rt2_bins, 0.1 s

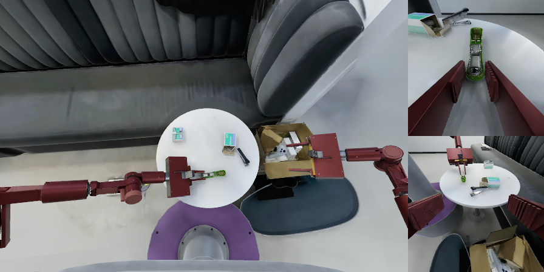R 404 -353 127, 7 88 -47, 100 -8 0, 92. L 347 10 16, 11 -86 -50, -99 -13 0, 26. Base. Head 0 69. Camera 225 0 824, 36 0 -93, 0 -100 0

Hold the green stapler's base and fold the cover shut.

0 126 133 126 125 128 129 26 127 128 130 127 128 128 255 128 128 128 128 128
